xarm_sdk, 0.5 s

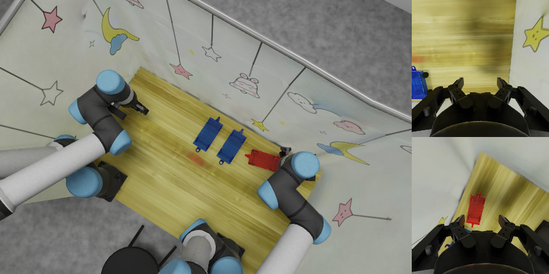R 435 -301 186, 2 -1 -100, -90 -44 -1, 85. L 351 332 162, 0 0 -100, 4 100 0, 84. Camera 263 -78 1202, 12 9 -99, 51 -86 -1
right.set_servo_cartesian([434.7, -301.4, 185.9, -179.5, -1.2, -63.9])
right.set_gripper_position(850)
left.set_servo_cartesian([351.2, 331.8, 162.1, 179.8, -0.1, 177.8])
left.set_gripper_position(844)

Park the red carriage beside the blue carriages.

right.set_servo_cartesian([453.8, -267.8, 86.9, -180.2, -0.3, -75.6])
left.set_servo_cartesian([351.5, 331.7, 162.5, 179.8, -0.1, 177.8])
left.set_gripper_position(845)
